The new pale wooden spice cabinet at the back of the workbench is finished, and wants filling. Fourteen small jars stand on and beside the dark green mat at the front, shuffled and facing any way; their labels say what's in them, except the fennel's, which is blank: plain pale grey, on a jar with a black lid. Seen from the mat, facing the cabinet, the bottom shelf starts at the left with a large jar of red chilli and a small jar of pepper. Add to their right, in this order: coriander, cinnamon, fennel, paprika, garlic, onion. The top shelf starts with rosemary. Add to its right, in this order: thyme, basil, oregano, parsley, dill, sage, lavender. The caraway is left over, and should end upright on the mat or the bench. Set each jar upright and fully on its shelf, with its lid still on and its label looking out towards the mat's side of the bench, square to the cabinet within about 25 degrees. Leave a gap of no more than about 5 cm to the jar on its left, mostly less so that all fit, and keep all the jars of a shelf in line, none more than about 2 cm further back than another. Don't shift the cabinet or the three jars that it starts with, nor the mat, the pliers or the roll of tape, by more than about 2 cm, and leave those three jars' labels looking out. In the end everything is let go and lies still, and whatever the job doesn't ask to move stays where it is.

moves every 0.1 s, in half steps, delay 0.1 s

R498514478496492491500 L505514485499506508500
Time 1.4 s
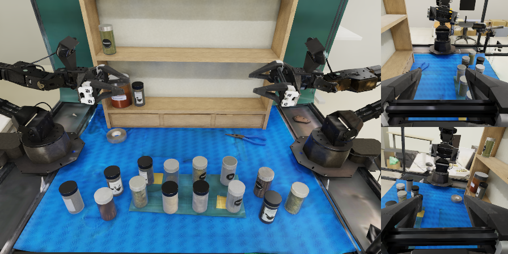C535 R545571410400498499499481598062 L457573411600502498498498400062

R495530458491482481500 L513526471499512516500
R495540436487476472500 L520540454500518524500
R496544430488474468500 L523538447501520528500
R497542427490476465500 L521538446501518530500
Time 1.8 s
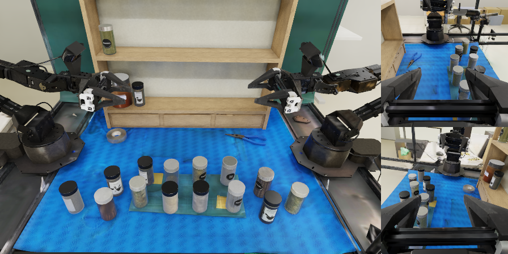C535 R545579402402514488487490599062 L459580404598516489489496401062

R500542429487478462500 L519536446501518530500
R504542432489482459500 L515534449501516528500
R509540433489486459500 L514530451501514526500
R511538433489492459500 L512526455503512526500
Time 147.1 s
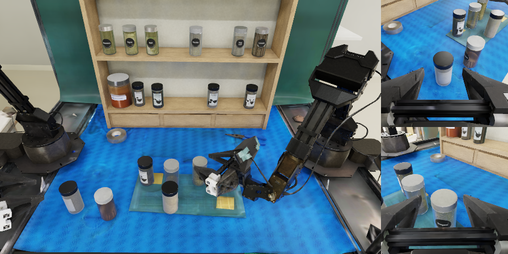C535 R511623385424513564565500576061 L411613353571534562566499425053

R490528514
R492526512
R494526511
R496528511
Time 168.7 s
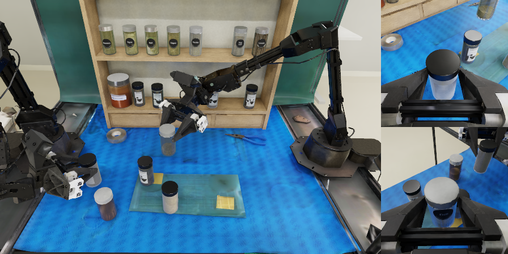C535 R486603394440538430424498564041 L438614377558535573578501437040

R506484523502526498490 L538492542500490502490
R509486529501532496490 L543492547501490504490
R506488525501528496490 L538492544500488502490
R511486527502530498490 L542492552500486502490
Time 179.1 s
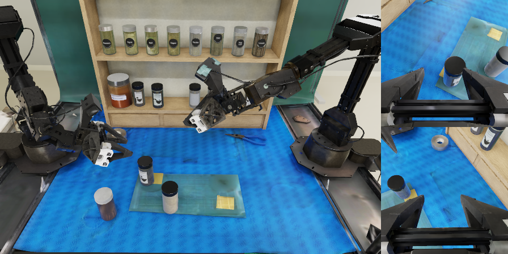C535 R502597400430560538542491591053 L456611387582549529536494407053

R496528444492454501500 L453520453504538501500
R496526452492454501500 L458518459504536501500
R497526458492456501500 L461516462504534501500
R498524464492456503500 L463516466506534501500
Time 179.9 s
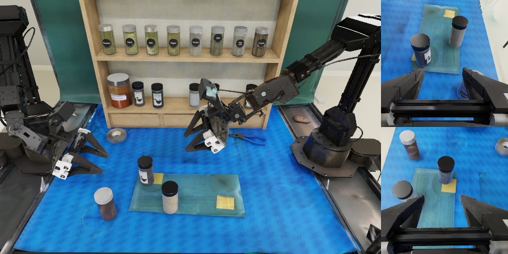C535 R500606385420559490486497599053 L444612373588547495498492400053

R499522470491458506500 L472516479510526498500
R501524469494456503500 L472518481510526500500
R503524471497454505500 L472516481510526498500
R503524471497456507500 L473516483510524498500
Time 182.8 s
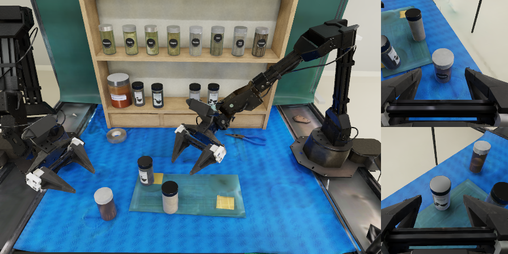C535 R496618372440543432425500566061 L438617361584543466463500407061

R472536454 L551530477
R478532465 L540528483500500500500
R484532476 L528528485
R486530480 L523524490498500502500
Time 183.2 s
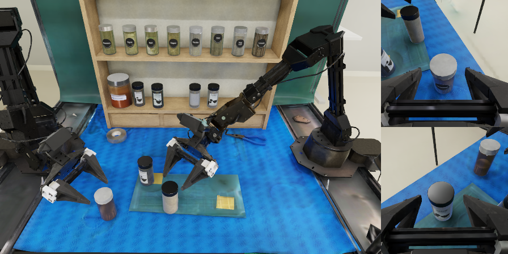C535 R491624366441544432425500566061 L444624358584544467463501407061

R491526481 L521518492
R495514485 L517508495
R498514488 L513506496
R498512490 L513506496
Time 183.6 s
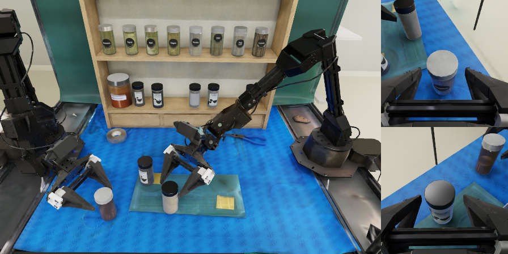C535 R490628364441544433425500566061 L446628357583545466462501408061

R498514490 L514506498
R498514490 L514506500
R500514488 L514506498
R502510487 L512502498
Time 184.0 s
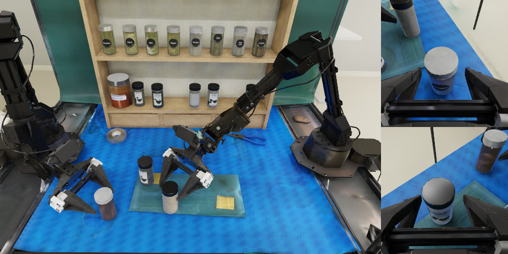C535 R489631363440544433425500567061 L447631357583545466462501408061

R502504489 L510496498
R503500491 L510494500
R503498491 L510492500
R503498491 L510492500
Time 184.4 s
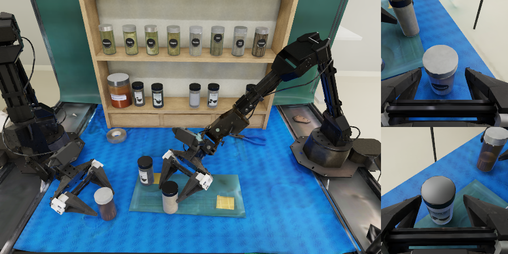C535 R489632363440544433425500567061 L447632357583545466461501408061

R505500493 L510490500
R503500493 L506492499
R501498496 L504494499
L504494499
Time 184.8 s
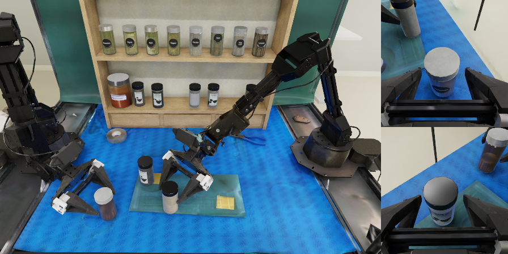C535 R489632362441544432425500566061 L448631357583544467463500407061

L502496500
L502496500
hold
hold
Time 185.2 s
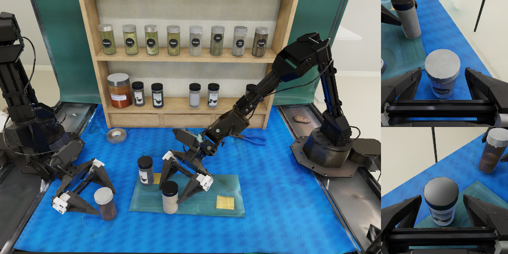C535 R489632362441544432425500566061 L448630357584544467463500407061

hold
hold
R500498500500500502470 L500500498500502502470
R500498500500500502470 L498500500500502502470
R500498500500500500482 L498502500500500500482
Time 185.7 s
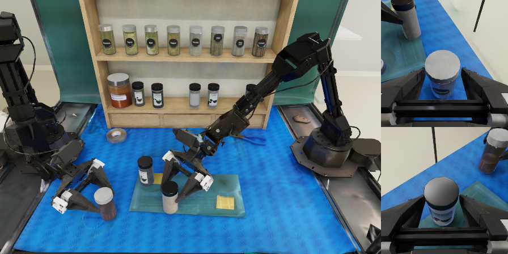C535 R489632362441544432424499565040 L448630357583544466463499407041

R500498500500500500492 L500502500500500500491
R502502500500500500492 L498500500500500500491
R500500500500500500492 L498504498502502502491
R500472502 L500478500
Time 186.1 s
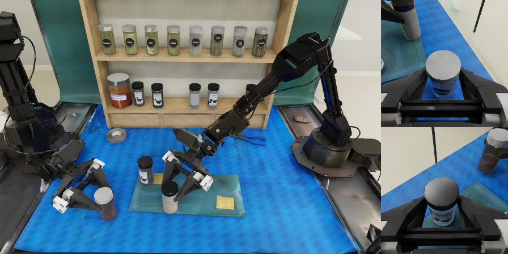C535 R489632362441544432424499565040 L448630357583544466463499407041

R500446502 L504452501500498500490
R504414522502512498490 L530428507496486499490
R506396546504522497490 L553420513494474499490
R507430537506518497490 L544444510492478499490
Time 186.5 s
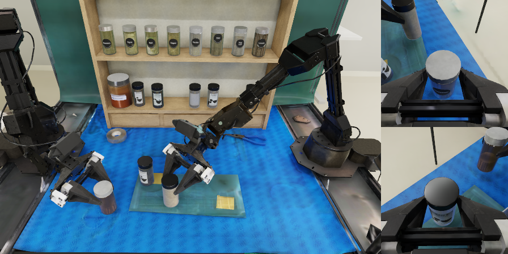C535 R490620364438545436428501569040 L452620358585544472468501405041

R505470526504510499490 L523472504494488501490
R502498514 L508490497
R502500510 L503492493
R501498508 L503492495
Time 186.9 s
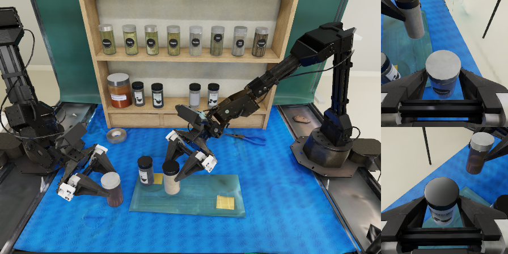C535 R490616366436546438430500572040 L454618359586544476474498404041

R501498508 L503492495
R501498506 L501494496
R501500506 L502498498
hold
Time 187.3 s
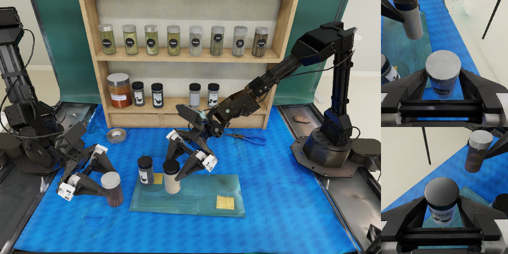C535 R490616367436547439431500572040 L455617359586544475473498404041

hold
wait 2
R507484519502512498490 L524494508498488498490
R517472538505524493490 L548488516496476499490
R524460555505534493490 L566488531498466498490
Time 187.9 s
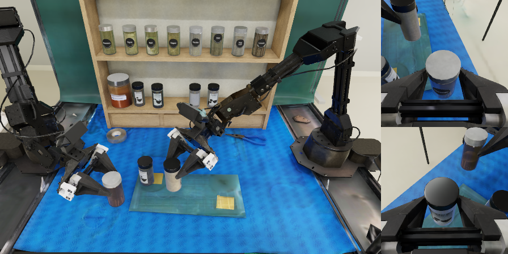C535 R492614370433549444436501577040 L458616359588543479478496402041

R529460562505538495490 L572488540498460498490
R522476545505526495490 L552494531500470498490
R524478546503528495490 L549494536500470498490
R528480556505532495490 L554494541500468498490
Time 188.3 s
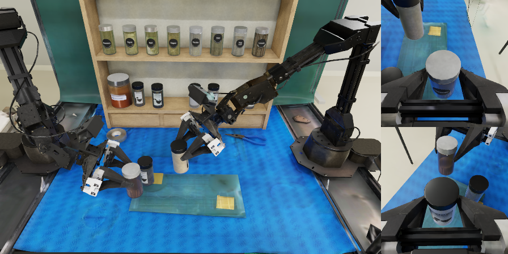C535 R496607379425552459453501588040 L468613364591541496498495400041

R522484545504526497490 L545496537500472500490
R524486546504526499490 L544494545500470500490
R528486556504532497490 L548492551500468500490
R522492547504528497490 L540494544500472498490
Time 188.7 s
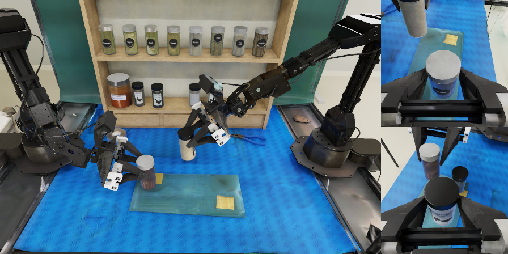C535 R501602389419552475471501596040 L477611371591541513516494402041

R525492548506528499490 L538494552500470500490
R530492554504530499490 L539494558500468500490
R524496543504524499490 L533494549500472500490
R524498544502526498490 L530494558502470500490
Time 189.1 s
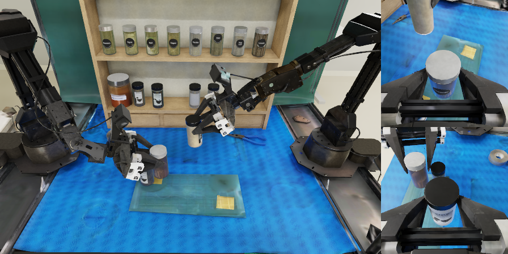C535 R506599398415551491489499599040 L484610381587540529534493406041

R528502554502534498490 L531494562502466500490
R524504544504528497490 L525494552502472500490
R524506544504528497490 L523494561502470500490
R529504550502530498490 L522492567502468500490
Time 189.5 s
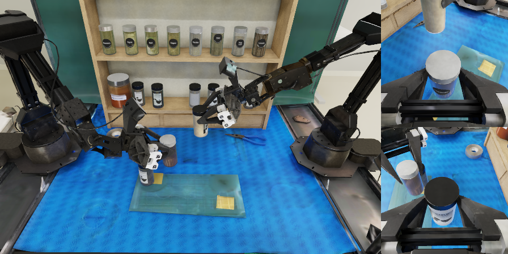C535 R510597407414551507508500600040 L489609390581540544550494414041

R523508539502524498490 L516494556502474500490
R524510544504528497490 L515494562502472502490
R527514552504532497490 L516494568502468502490
R523514541504526497490 L512494557502472502490
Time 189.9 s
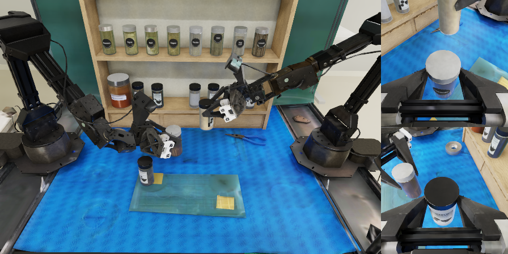C535 R515596416417550523527501596040 L492607401571539558565495424041

R524514543506526497490 L509494563502470502490
R529516550506530497490 L506494568502466502490
R523516539506524497490 L505496554502474502490
R525518540506526497490 L503496562500470502490
